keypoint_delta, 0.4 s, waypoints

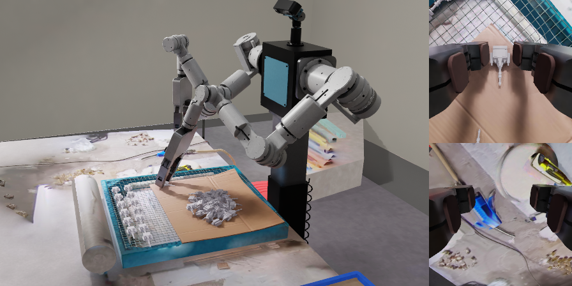R -159 765 2258, -2 100 -1, -36 -2 -93, 101. L -219 850 1848, -39 91 17, 41 1 91, 51. Camera 928, 0 34 94, 100 0 0

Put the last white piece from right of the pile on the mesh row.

R499499498501500499500500500 L500502500493500486506500514
